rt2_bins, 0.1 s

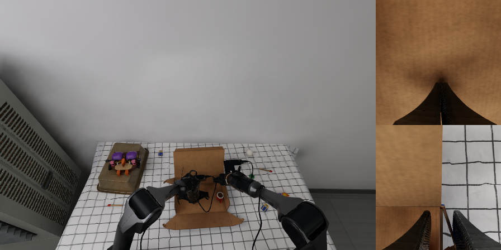R 357 -138 90, 48 5 -88, 10 -100 -1, 21. L 269 17 15, 2 -9 -100, 6 -99 9, 0. Camera -67 48 936, 69 1 -73, 1 -100 0

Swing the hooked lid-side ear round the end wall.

0 128 128 128 129 128 129 209 128 128 128 128 128 128 255
